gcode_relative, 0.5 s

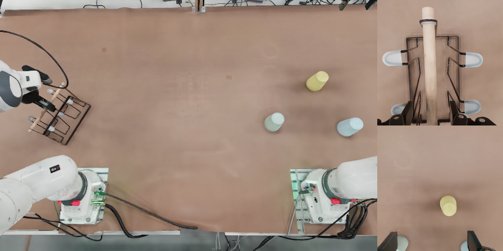R 579 -533 402, -7 0 -100, 2 -100 0, 84. L 326 653 168, -1 0 -100, -44 -90 0, 46. Camera -42 32 1050, 30 2 -95, -1 -100 -3

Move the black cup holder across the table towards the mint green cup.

T2 G91 G1 X0.0 Y0.5 Z0.5 A0.0 B0.0 C0.0 S46.3
